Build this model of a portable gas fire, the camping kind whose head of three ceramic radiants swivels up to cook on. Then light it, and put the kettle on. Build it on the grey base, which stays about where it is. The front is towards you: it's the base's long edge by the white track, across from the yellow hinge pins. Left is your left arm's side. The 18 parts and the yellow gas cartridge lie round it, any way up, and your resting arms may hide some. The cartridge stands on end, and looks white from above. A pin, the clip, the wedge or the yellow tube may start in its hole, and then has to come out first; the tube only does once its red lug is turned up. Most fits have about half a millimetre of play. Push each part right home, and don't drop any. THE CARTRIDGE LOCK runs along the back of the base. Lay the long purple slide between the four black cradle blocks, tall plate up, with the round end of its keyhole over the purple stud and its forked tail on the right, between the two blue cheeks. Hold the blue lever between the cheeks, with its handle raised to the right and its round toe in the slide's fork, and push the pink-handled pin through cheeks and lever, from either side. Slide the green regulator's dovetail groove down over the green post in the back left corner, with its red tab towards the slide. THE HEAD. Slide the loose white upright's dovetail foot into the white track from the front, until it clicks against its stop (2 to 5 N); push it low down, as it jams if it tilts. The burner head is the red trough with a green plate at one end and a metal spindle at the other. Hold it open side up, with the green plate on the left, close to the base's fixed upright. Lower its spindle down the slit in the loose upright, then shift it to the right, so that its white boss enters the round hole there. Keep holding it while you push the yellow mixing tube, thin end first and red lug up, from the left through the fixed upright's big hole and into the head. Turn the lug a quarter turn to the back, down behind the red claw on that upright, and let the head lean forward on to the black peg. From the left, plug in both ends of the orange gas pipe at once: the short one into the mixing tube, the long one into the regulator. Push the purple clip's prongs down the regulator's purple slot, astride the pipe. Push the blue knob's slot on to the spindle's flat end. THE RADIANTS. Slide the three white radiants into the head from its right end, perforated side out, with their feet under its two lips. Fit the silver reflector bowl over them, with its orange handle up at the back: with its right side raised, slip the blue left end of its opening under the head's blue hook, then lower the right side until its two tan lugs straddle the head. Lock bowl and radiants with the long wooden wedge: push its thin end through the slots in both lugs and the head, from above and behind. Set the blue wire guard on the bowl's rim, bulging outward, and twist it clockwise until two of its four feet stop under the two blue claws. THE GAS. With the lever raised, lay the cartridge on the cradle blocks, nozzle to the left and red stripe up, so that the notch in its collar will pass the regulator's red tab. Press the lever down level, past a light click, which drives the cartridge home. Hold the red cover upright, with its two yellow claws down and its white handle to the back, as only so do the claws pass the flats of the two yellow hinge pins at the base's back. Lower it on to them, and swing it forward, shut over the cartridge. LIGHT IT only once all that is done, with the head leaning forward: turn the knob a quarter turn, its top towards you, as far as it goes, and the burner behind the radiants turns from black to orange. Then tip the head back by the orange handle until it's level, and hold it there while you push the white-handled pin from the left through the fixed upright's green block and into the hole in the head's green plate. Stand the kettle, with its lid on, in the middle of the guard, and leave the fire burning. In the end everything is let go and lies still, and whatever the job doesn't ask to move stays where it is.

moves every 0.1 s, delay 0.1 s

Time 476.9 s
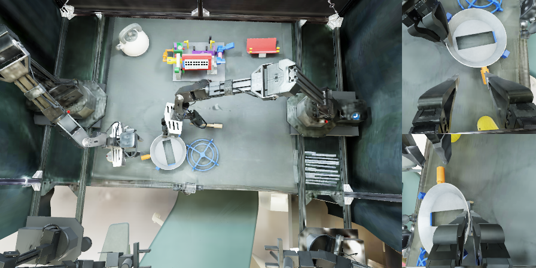C580 R466748292464580452487547587001 L448739282564577504508499400039

R528474511498512503500 L505501529511495493500
R530476513498515504500 L506502538513494493500
R522479512498513504500 L505502533511495495500
R519481512498513504500 L506501537510495495500
R520483513499514505500 L507501542511494494500
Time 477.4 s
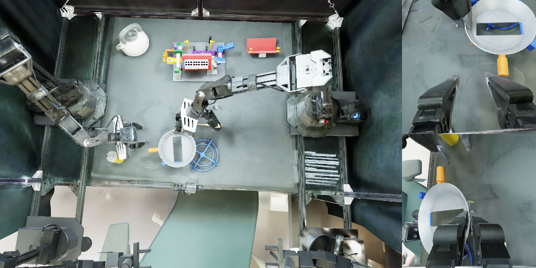C580 R477740295453577457500548588001 L452738293570568519516511402039

R519483513499514505500 L507501542511494494500
R519484513499514505500 L508501543511494494500
R519485512500513505500 L508501544511494495500
R518486511500512505500 L507500543510494495500
R518486511500513505500 L506501544510494495500
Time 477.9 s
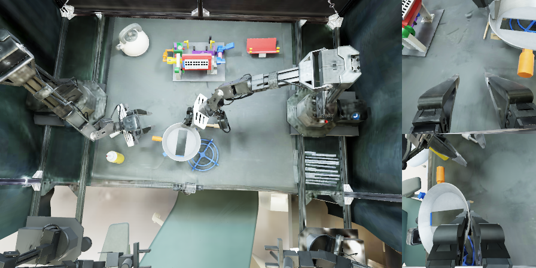C580 R483734300441573467512549586001 L456737307574559532525520405039

R519486513500514506500 L507500544511494494500
R517488512501512505500 L506500541510495495500
R517488513501512505500 L506500541510495495500
R517489515501513505500 L506500543511494495500
R515490514501512505500 L505500540510494495500
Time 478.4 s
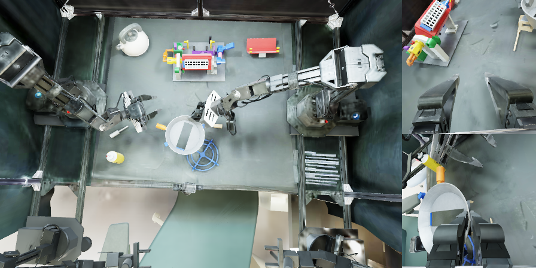C580 R491727305428567481525550583001 L462736325576546546536530412039

R516490515501513505500 L504499540511494494500
R517490517501515505500 L504500542512494493500
R514492514501512504500 L503499534511495495500
R515492517502513505500 L502499532512494494500
R517490522503517505500 L503498531513493492500
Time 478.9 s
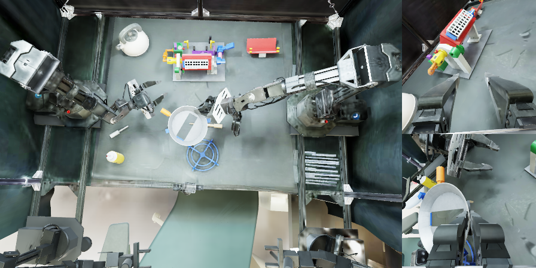C580 R495722311421561496535551579001 L466736340575532558546537419039

R518488526504520506500 L502498528513492492500
R519489528502522506500 L502496522512492492500
R517490528503522505500 L501496512509494494500
R516492529503522504500 L499496507506496495500
R514493527503521503500 L497497505503498497500
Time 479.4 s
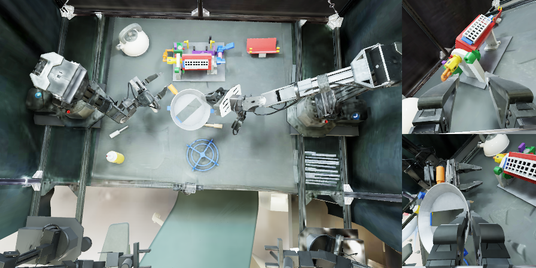C580 R502714322418551524553553566001 L468736349571513569558545432039

R513495527504521502500 L497498504501498498500
R512496525504521501500 L497498503
R509496523504520501500 L497498503
R505498522504520500500 L497498502
R504500521504521499500 L497498502
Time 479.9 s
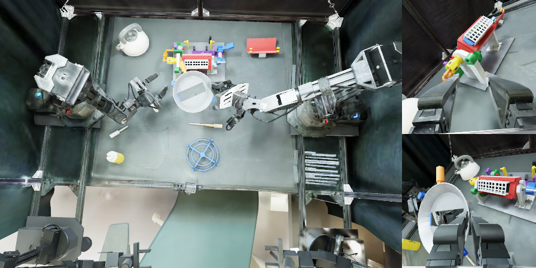C580 R507711332426546549568553551001 L468736350571511570559545433039

R504501521504522498500 L497499502
R503502520504522498500 L497499502
R502505521504521497500 L498500501
R502507522504520497500 L498500501
R500511521504516496500
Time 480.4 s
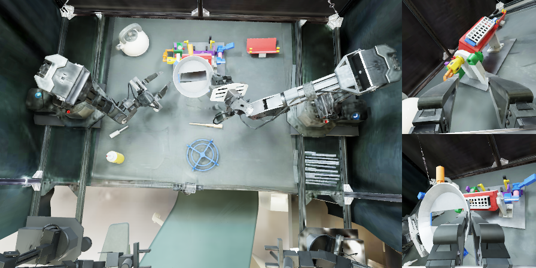C580 R510711342449544574582550527001 L468735350570510570560544434039

R500513521503512496500
R499513520502509496500
R500509515502506497500
R500509512502504498500
R499509511502503498500
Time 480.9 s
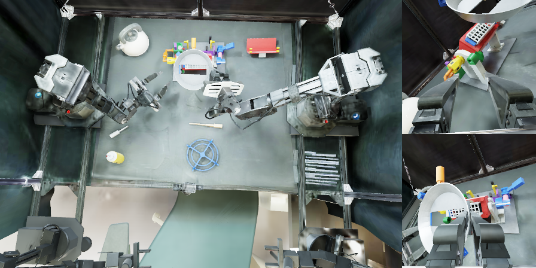C580 R510715348462544581587546516001 L468735350570510570560544434039

R499508512502502498500
R499507512502502498500
R499507511501502498500
R498507509
R499507509
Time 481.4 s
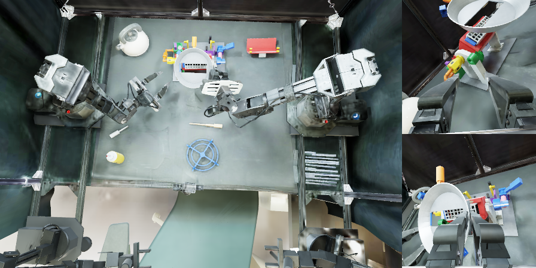C580 R510717350465545582589544514001 L468735350570510570560544434039

R499505508
R500503507
R500502506
R500502505
R500502505
R500502505
R500502504
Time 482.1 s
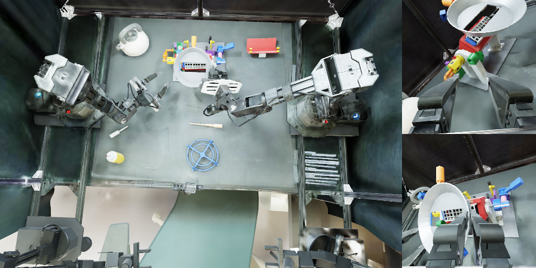C580 R509718351465545582589544514001 L468735350570510570560544434039

R500501502
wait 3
R500501502
R500501502500501500500
R500503503499503499500
R500504504498505499500
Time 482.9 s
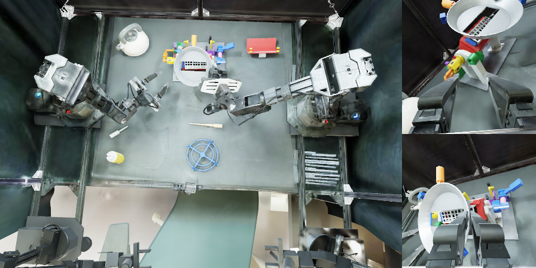C580 R509719353467544583589543513001 L468735350570510570560544434039

R500505505497505499500
R500505506497504499500
R500504505498502498500
R499504503
R499503502500499498500
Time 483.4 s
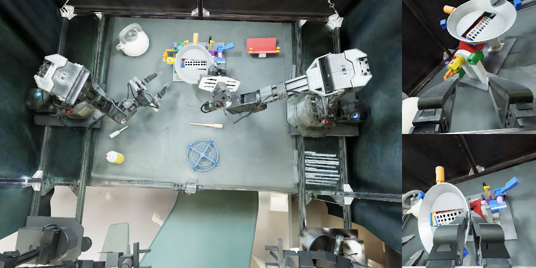C580 R510721355472547584590542506001 L468735350570510570560544434039

R499502501500497497500
R499501500500496496500
R500501500500496496500
R501500500500496496500
R501499500500497497500
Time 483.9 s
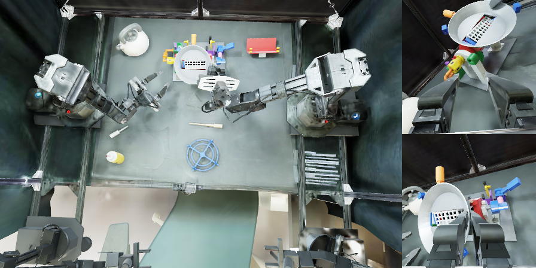C580 R509722356471549583592538509001 L468735350570510570560544434039

R502499500
R502499498
R503498498
R503498498
R502499499
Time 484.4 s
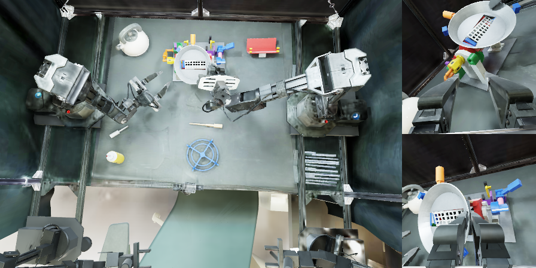C580 R509722356471549582592537511001 L468735350570510570560544434039

hold
hold
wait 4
R500500500501499500500
R500500499503499500500
R500500499504499500500
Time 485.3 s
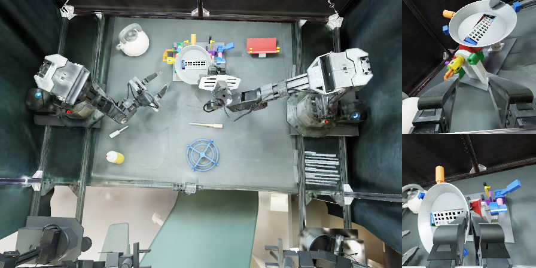C580 R510722356471549582593536512001 L468735350570510570560544434039

R500501497506499500500
R499503496507499500500
R499504496508499499500
R499504496508498499500
R499505497508498499500
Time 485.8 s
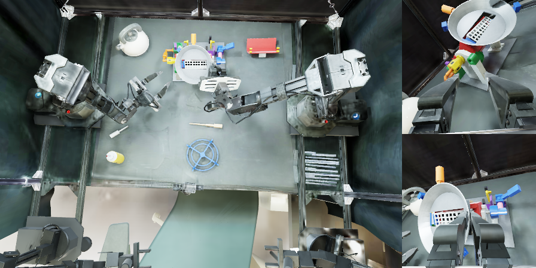C580 R510721356470542586592535515001 L468735350570510570560544434039

R499505498507498499500
R499505498507499498500
R499505498508499499500
R499505498508499499500
R499505498508498499500
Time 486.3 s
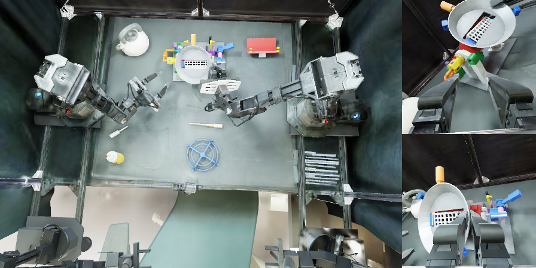C580 R510721356469533589592533520001 L468735350570510570560544434039

R499506499507499499500
R500507500506499499500
R501508501506500499500
R501509502505501499500
R501508502504501499500
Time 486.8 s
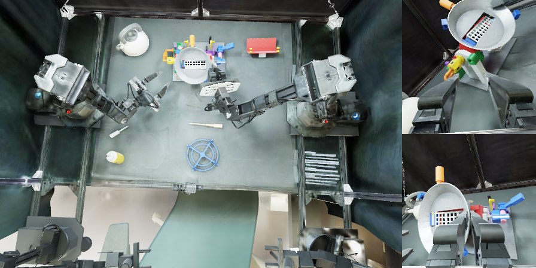C580 R509722355468526591592531524001 L468735350570510570560544434039

R501507502
R500504502
R500504501
R500504501
R500503501
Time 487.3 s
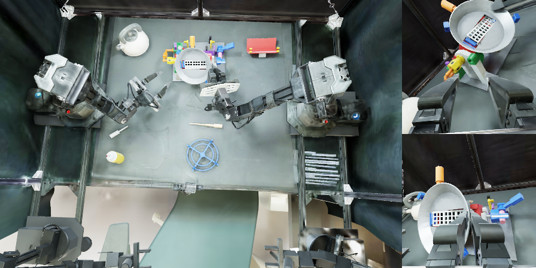C580 R509723356468524592592530524001 L468735350570510570560544434039

R500502501
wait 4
R501500500
hold
R503501500500501501500
R504501500
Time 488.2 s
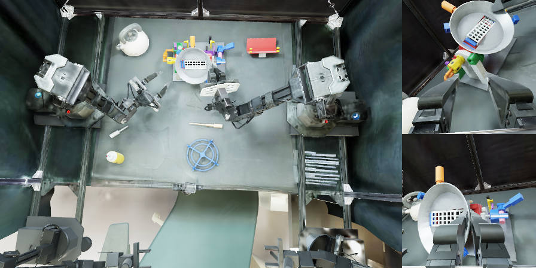C580 R509724356469523592592530524001 L468735350570510570560544434039

R506500501500502501500
R507500501
R507499501
R507499501
R506498501
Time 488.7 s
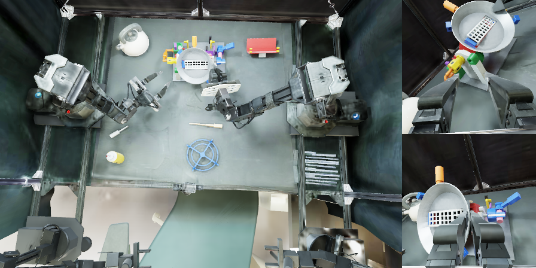C580 R511724356469523592592531523001 L468735350570510570560544434039

R505498501
R504498502500500501500
R504498501
R504498502500499502500
R503499502
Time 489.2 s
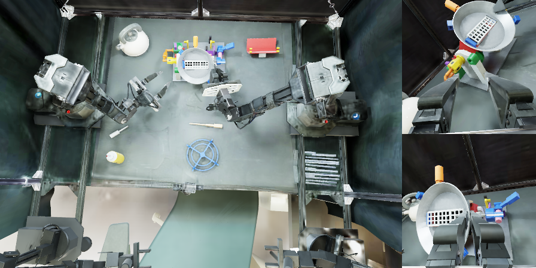C580 R512725356469522592592531524001 L468735350570510570560544434039

R503499503500499503500
R503499504499498504500
R502500504499497504500
R502500504499497504500
R501501504499497504500
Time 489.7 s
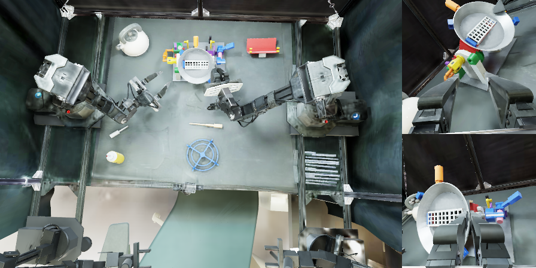C580 R512726357464520591590535527001 L468735350570510570560544434039

R501501504499497504500
R500501505499497504500
R500502505500496504500
R501502505500496504500
R501502504500497504500
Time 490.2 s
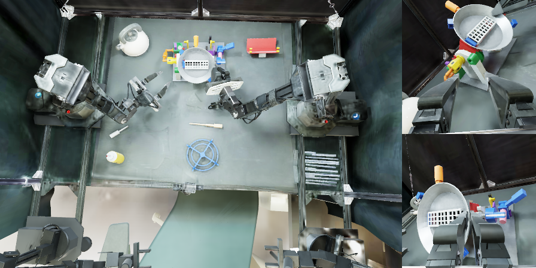C580 R512727359459519589586540531001 L468735350570510570560544434039

R501501504500498503500
R501501503
R500500503
R501501503
R501501502
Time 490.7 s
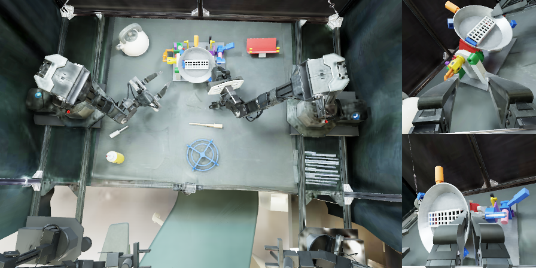C580 R512727359455517588584543534001 L468735350570510570560544434039

R501501502
R501500502
hold
R501501502
R501500502
R501500502
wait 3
R500500501500500500515
R501500501500500500515
R500500500500500500511
R499500496
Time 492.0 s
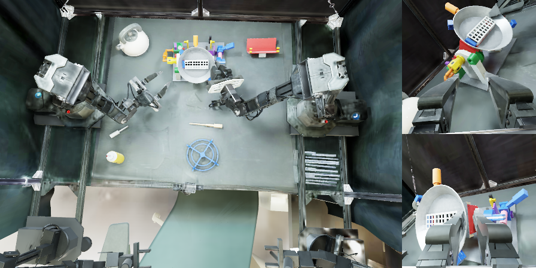C580 R513727361456518588584543533014 L468735350570510570560544434039

R499500496
R499500496
R498499496
R498499496
R499499498
hold
